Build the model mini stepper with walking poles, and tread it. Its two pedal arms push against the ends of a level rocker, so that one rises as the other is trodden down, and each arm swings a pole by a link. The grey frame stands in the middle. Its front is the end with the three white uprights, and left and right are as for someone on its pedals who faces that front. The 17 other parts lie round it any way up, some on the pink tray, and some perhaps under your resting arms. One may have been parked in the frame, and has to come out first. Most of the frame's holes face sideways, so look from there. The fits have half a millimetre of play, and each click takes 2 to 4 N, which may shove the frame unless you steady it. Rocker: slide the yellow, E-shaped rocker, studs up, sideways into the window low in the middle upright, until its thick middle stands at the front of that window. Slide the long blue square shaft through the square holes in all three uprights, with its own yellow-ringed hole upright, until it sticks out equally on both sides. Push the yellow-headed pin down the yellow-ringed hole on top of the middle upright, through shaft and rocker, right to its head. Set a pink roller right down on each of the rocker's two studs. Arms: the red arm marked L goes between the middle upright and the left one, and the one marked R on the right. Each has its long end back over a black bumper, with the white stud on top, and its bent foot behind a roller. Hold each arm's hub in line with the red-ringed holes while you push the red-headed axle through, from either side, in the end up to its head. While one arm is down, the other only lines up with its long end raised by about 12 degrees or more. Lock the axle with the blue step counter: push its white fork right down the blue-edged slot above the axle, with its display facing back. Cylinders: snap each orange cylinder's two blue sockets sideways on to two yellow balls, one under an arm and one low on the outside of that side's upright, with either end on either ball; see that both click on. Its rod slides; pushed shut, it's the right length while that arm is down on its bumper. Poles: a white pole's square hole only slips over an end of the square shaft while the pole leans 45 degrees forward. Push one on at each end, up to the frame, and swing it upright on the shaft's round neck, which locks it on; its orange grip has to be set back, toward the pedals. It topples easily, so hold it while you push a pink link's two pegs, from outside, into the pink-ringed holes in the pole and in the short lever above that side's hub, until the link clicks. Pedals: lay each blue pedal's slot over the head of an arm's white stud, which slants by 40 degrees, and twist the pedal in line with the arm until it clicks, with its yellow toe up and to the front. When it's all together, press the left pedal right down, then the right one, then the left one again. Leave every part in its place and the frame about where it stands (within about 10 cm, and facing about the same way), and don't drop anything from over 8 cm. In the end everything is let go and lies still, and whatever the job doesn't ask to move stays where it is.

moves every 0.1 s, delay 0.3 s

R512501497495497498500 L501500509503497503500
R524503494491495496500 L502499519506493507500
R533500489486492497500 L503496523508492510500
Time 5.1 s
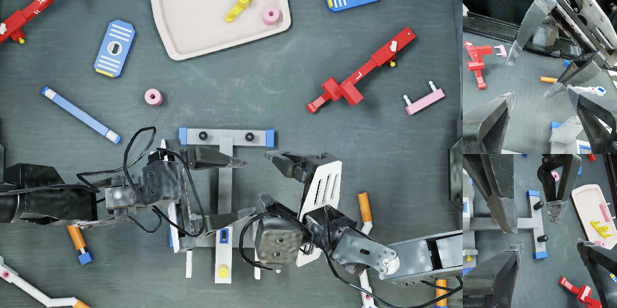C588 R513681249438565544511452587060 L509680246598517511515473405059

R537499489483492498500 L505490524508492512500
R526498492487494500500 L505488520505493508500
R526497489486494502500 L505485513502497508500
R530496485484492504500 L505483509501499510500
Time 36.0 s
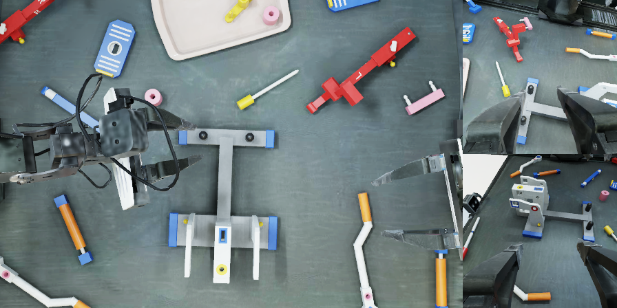C588 R551671238409538484483500599060 L492675262589544512521484403035

L515496530501491497500
L513497530501491497500
L513501534502490498500
L514505540502488498500
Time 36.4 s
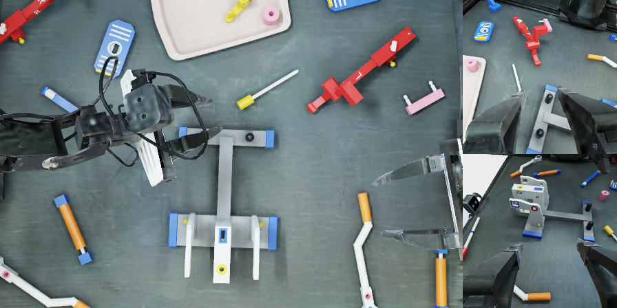C588 R551671238409538484483500599060 L497680272587544522531485406035

L510499532502491498500
L508499531502491498500
L508502534502490499500
L507506540502488499500
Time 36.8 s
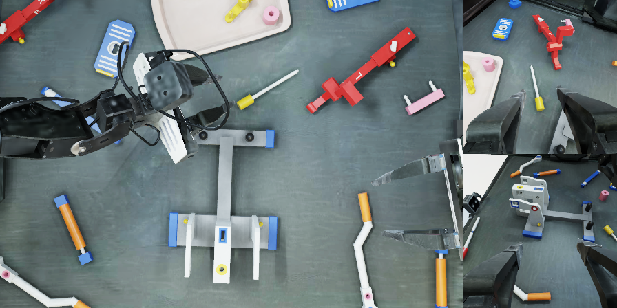C588 R551671238409538484483500599060 L501686281583546531541487410035

L506500532502491498500
L504501531502491499500
L503503533503490500500
L501508539503489500500
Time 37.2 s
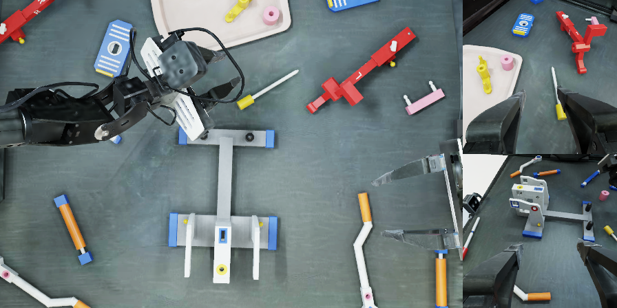C588 R551671238409538484483500599060 L502692291578548541551490415035

L502500531502491498500
L500498529502492498500
L500497526502493499500
L499498526503493499500
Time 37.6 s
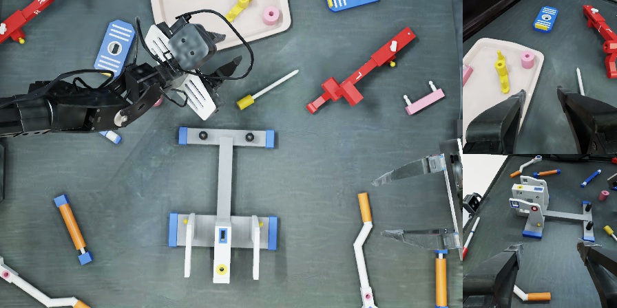C588 R551671238409538484483500599060 L502699301571550549560493420035

L500496524503493499500
L500492519502495498500
L501489516502496498500
L500489515502497498500
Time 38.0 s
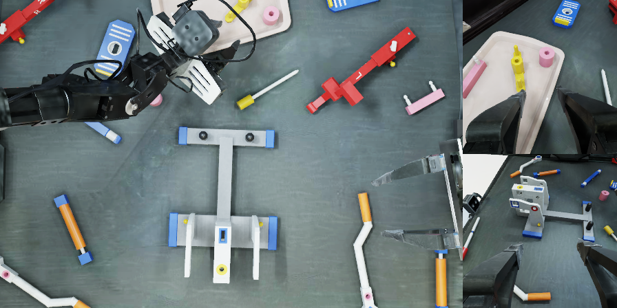C588 R551671238409538484483500599060 L501705307566551555566496425035

L501489514502497497500
L501488514502497497500
L501488513502497497500
L502487513502497497500
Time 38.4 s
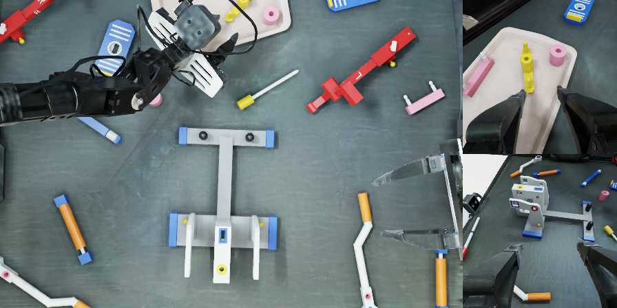C588 R551671238409538484483500599060 L500708310563552558569498427035

L501487513502497497500
L502486510501498497500
L502484509501498497500
L502482508501499497500
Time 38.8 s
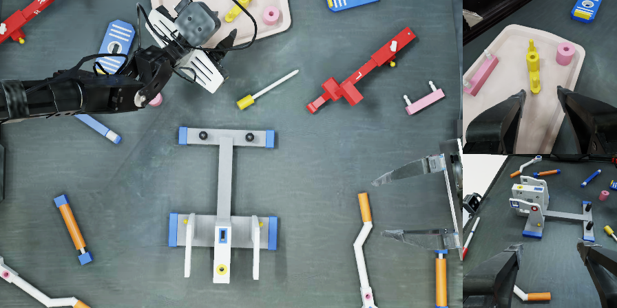C588 R551671238409538484483500599060 L500709312561552559570499429035

L503483507501499497500
L503482507502499496500
L504481506502499496500
L502483506502499497500
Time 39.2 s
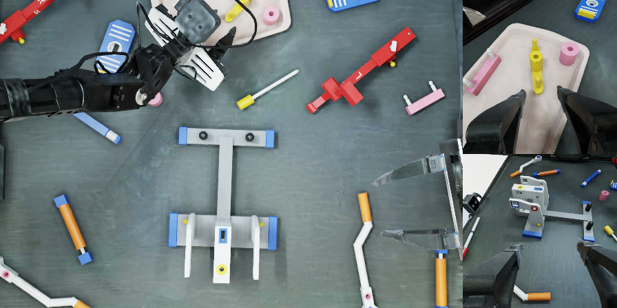C588 R551671238409538484483500599060 L499710313560553560571499430035

L502486504501500497500
L502492502
L501496500
L501499498
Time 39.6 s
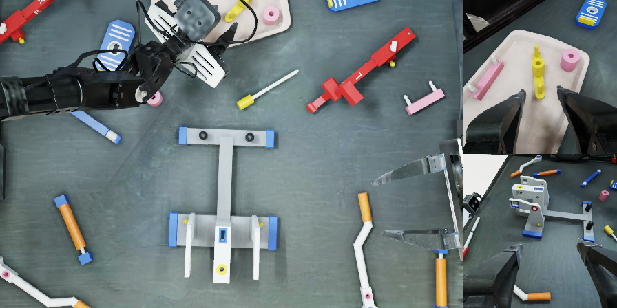C588 R551671238409538484483500599060 L500707315560551561572499430035

hold
hold
hold
hold
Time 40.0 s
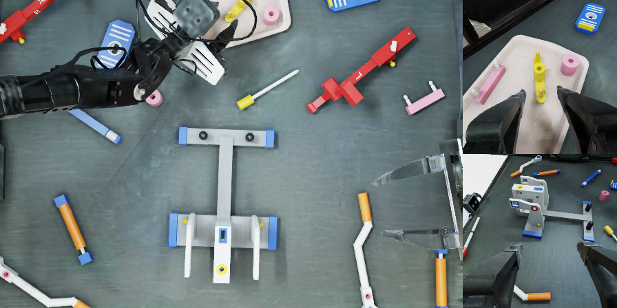C588 R551671238409538484483500599060 L500706315561550561571498430035

L507506506501499500500
L511511510
L509514511500498500500
L506516512
L506515512500497501500
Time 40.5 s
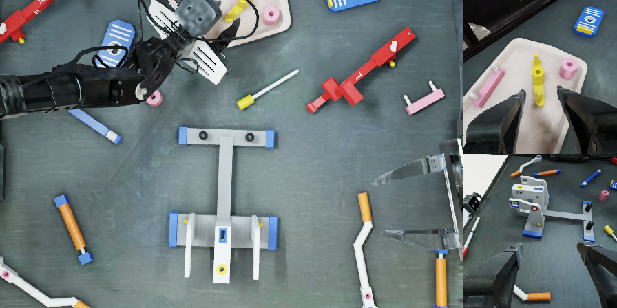C588 R551671238409538484483500599060 L502706316562549562571498430035

L505514511
L504512509
L503512508
L502511508
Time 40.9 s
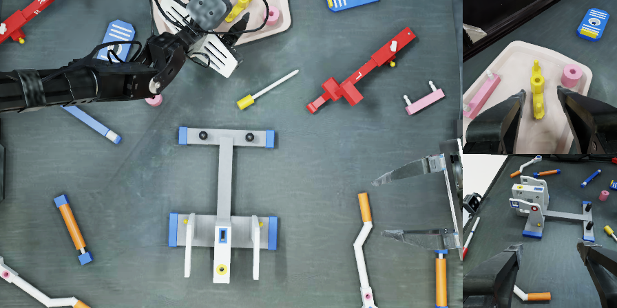C588 R551671238409538484483500599060 L505708319561549563573497431035

L502511508
L503511508
L503511507
L501509505
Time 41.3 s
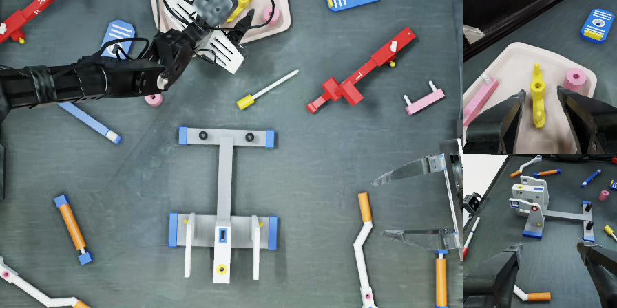C588 R551671238409538484483500599060 L507710321561548563573497432035

L499509503
L498508502
L497507503
L497508503
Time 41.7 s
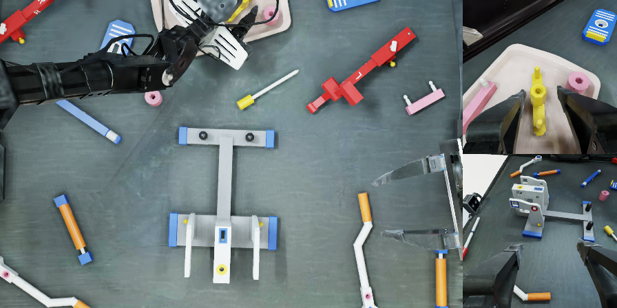C588 R551671238409538484483500599060 L508711323560548563573497432035

L498507502
L498505501501500501473
L499503500501500500473
L499501501500500500485
L499502500500500500491
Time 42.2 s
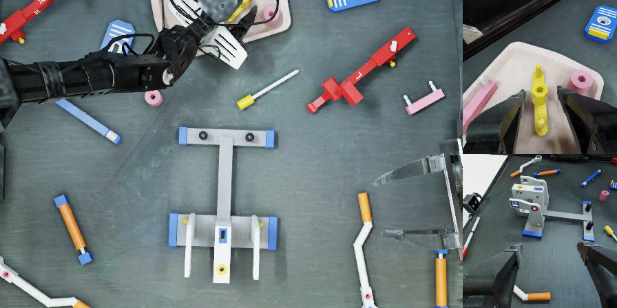C588 R551671238409538484483500599060 L508713323560549563573498432035

L499501500499500500491
L499501500500499500491
L499502500
L499502500
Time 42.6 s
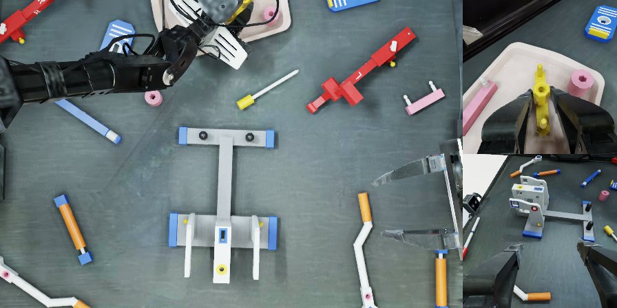C588 R551671238409538484483500599060 L508713323560548564573499432017

L500501499
hold
L500502498
hold
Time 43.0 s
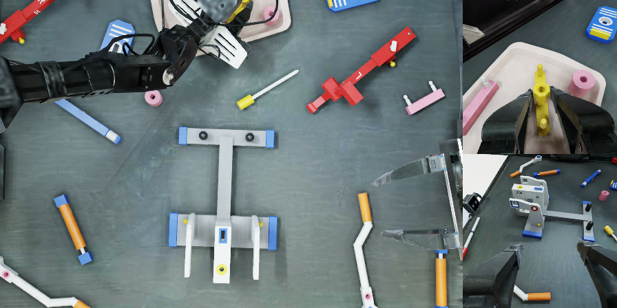C588 R551671238409538484483500599060 L508713323560548564574498432017

L500502499
L499502499
hold
R499506497499500495500 L500491499
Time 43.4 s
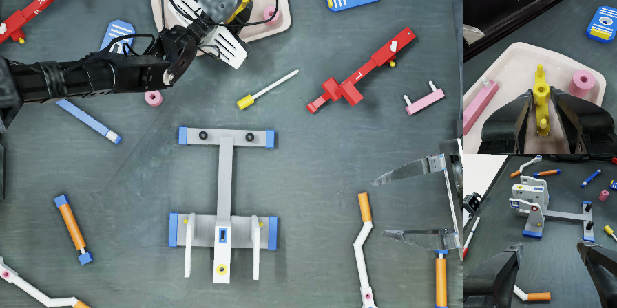C588 R551671238409538484483500599060 L508713323560548564574499432017

R500513494498500489500 L501481498
R498516494497502485500 L501474495499502500490
R498518495499504482500 L502467492499504498490
R495516500502507484470 L503466485498507499490
R494514505505508485470 L502469478498509500490
R490507509508508490482 L501470469498512501490
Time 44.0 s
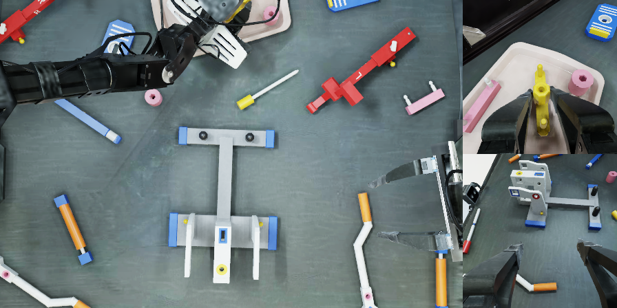C588 R551676237415550484486508599060 L508710323559551563573500432017

R489503511507510493500 L500470462498514501490
R490500509506509496500 L500472465498513500490
R487496509506508499500 L498473463498514500490
R485493510506510501500 L495473463499515501490
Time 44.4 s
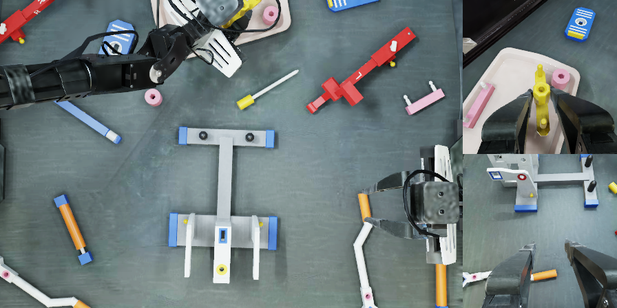C588 R549682239424565496500507600030 L507703315564554554565499424017

R484492510505510502500 L495473461499515501490
R482488508505509504500 L494475460499515501490
R479485508505510507500 L492476460499515501490
R479484506505509508500 L490478461499515500490
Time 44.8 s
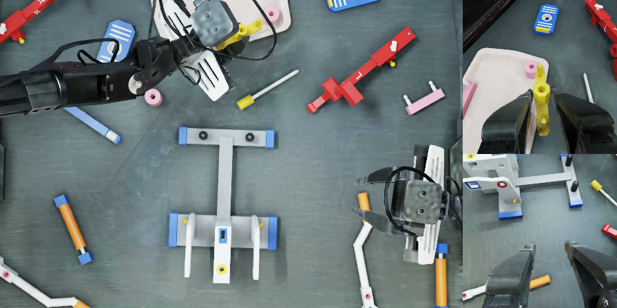C588 R545682242426567509514502599030 L506696304571557542552498414017

R480483504505508508500 L490477461499515500490
R480481502504506510500 L488479460499516500490
R483482501503505509500 L489480463499515500490
R485483500502504509500 L492483461499517500490
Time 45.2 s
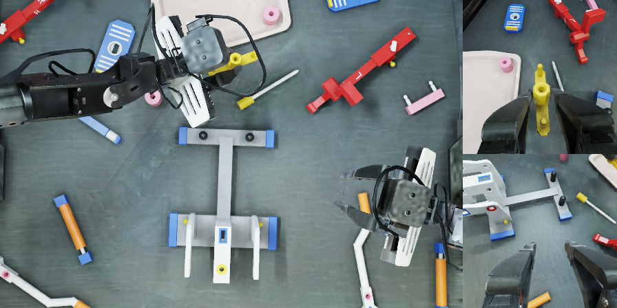C588 R539679244424562521526499596030 L504689291576559528536498407017

R485483499502504509500 L495483459500519500490
R489486499502502507500 L497487466499514499490
R493488499502501505500 L506487467499514498490
R497491500501500503500 L515487466499516498490
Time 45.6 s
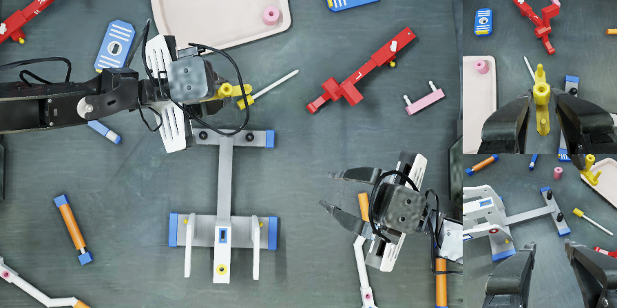C588 R534675245421554528533500594030 L501684279579560512517498401017

R498492499 L516488471498514497490
R498493500 L521488471499514496490
R499493500 L524487472499514496490
R499494500 L523488471499513496490
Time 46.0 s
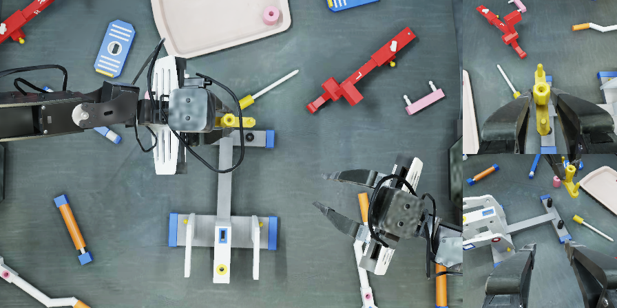C588 R532673244419551530534500594030 L503681268580560497498498400017

R499496500 L520487475499512495490
R500498500 L517488479499510495490
L515488481499508496490
L512490484499506497490
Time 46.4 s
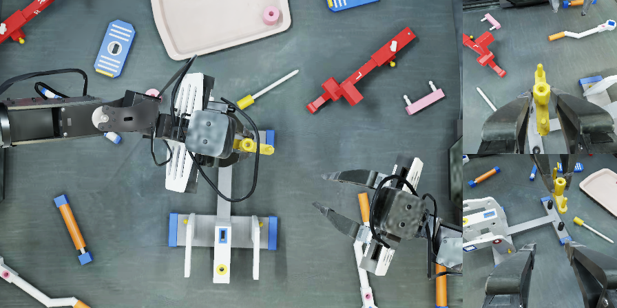C588 R531672244419550529534500594030 L510679259581557484482498402017

L509491487499505497490
L508491490499505497490
L508490491499504497490
L508490491499504497490
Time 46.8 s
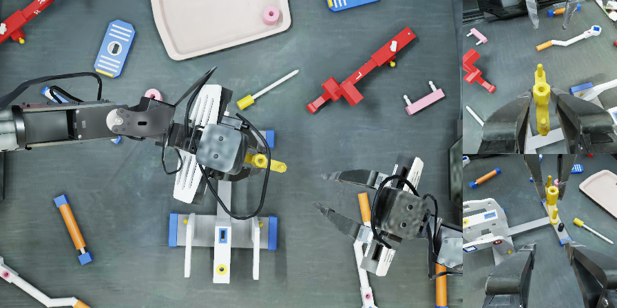C588 R531672244419550529534500594030 L513677254581555477474498404017

L508490490499504497490
L508490490499504497490
L507490491499503497490
L505491494499502498490
